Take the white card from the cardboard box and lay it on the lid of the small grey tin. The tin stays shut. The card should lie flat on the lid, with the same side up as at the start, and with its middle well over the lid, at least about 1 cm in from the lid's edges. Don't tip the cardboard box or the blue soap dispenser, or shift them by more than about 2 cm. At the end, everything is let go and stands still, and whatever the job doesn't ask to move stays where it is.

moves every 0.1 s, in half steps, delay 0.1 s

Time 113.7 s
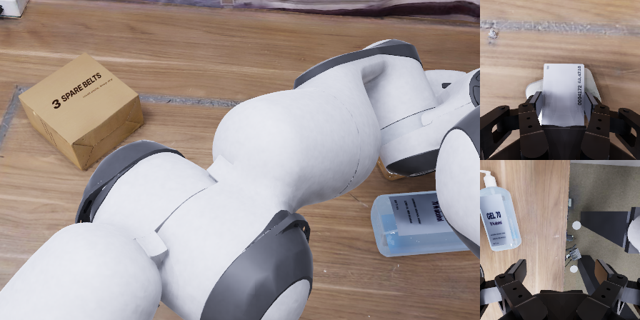C554 R566646324500600497494497400085e558559208 L572712405497592539600504499050e489612311

L500500498498502500535
L498498498498502500535
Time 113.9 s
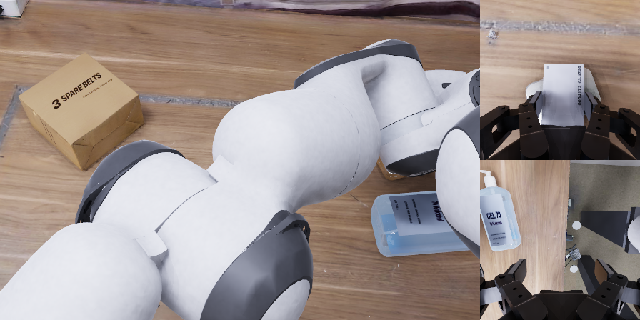C554 R566646324500600497494497400085e558559208 L572712405497592539600504499053e489612311

L498496500500500500528
L500476498500500500520
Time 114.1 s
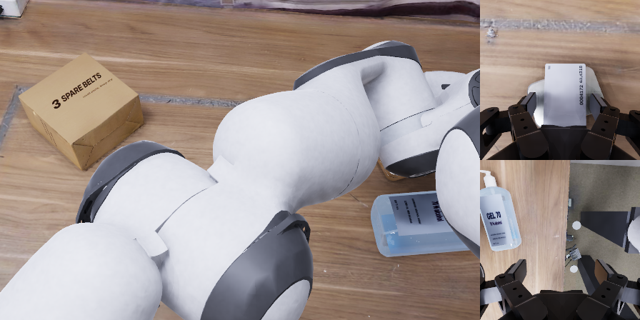C554 R566646324500600497494497400085e558559208 L572713405497592539600504499069e489613311

L500456496500500498511
L501424484
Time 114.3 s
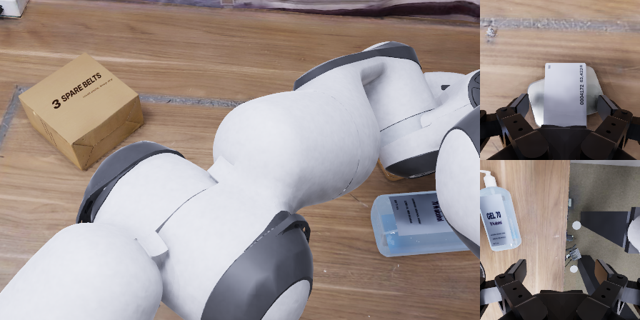C554 R566646324500600497494497400085e558559208 L572713405497592539600504499083e489613311

L500394472
L497388460
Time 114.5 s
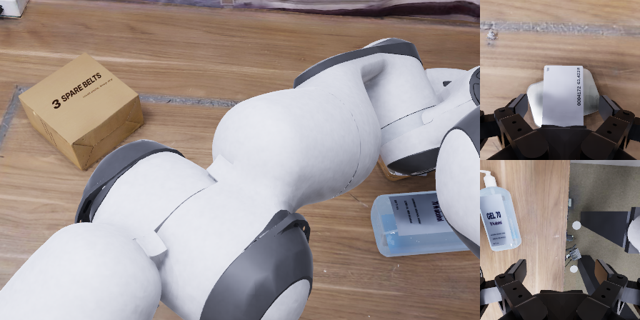C554 R566646324500600497494497400085e558559208 L573710406498592539600503499085e489611311

L490394449
L482418449497498506500
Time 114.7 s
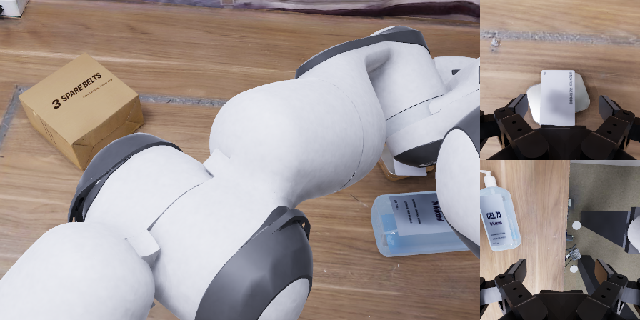C554 R566646324500600497494497400085e558559208 L575703405500592540600501498085e488607310

L476442454497498506500
L475464462497498506500
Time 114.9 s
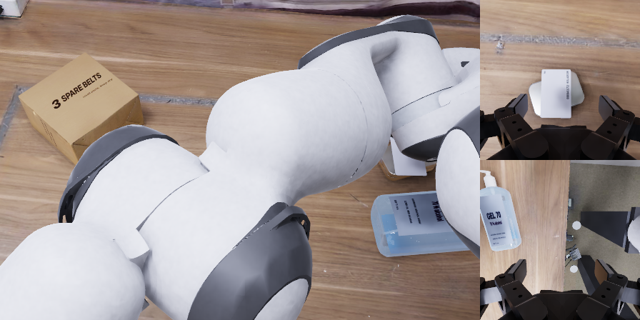C554 R566646324500600497494497400085e558559208 L576697403500591541600501498085e488603308

L473478470497496506500
L474484474496496504500
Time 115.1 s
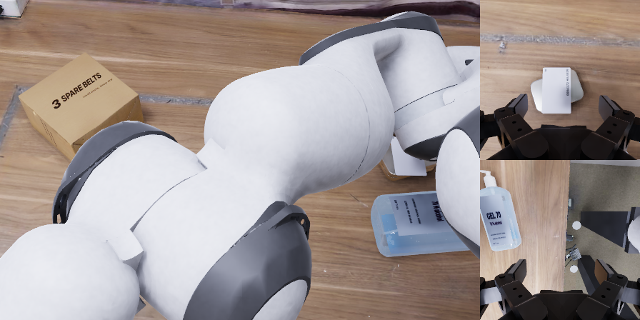C554 R566646324500600497494497400085e558559208 L575696401500591540600502497085e487601307

L476484478496496504500
L478482480496496504500
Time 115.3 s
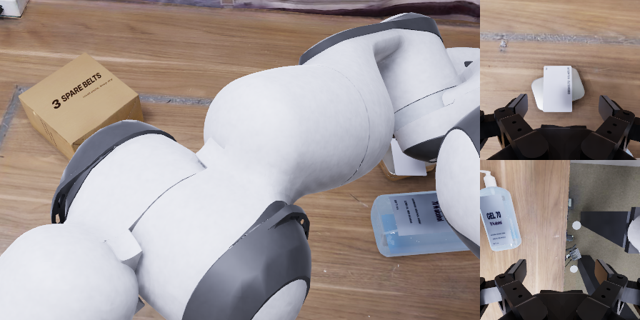C554 R566646324500600497494497400085e558559208 L575696401499592540600502497085e487601307

L478478482496496504500
L481480484
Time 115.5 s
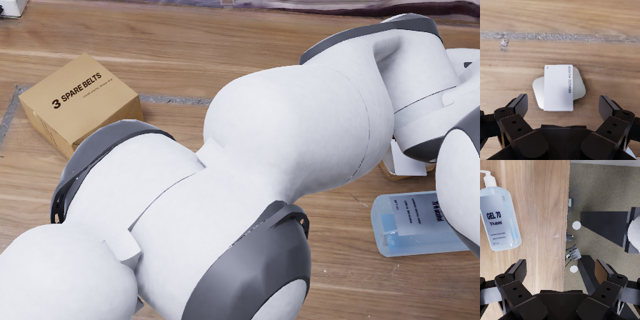C554 R566646324500600497494497400085e558559208 L574696400499592540600503497085e487600307

L485486485
L491494489
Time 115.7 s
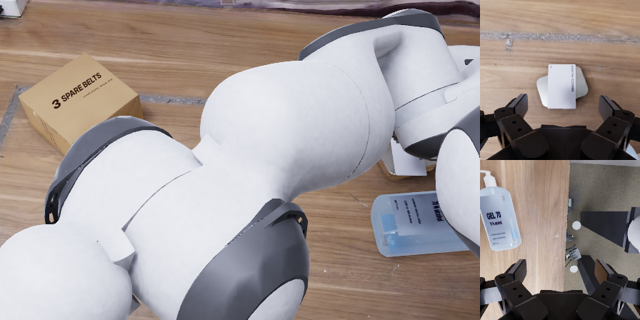C554 R566646324500600497494497400085e558559208 L573694400497592539600504498085e486598306

L494504495
L498508500
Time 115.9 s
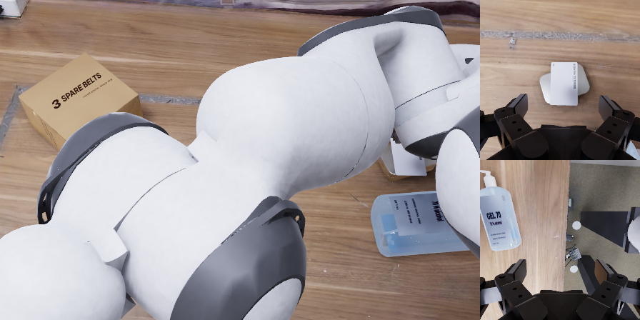C554 R566646324500600497494497400085e558559208 L572693398497592539600504498085e486597306

L500508504
L502504506
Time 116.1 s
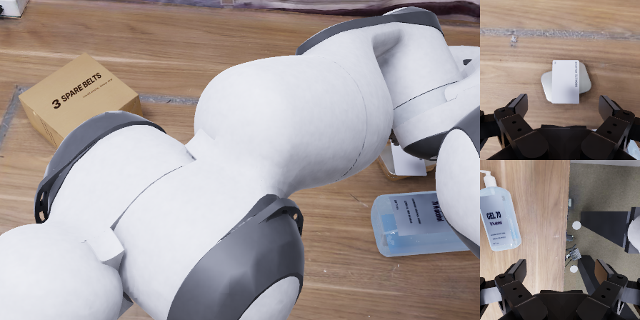C554 R566646324500600497494497400085e558559208 L572693398496592538600505499085e485596306

L506502505
L506502505
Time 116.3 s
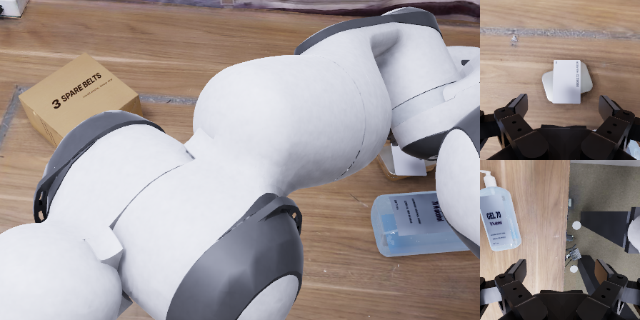C554 R566646324500600497494497400085e558559208 L572693398496592538600504499085e485596306

L506502505
L506502505
L506502505
L506502505
L506502505
L506502505
L506502505
L504502506
L504502504
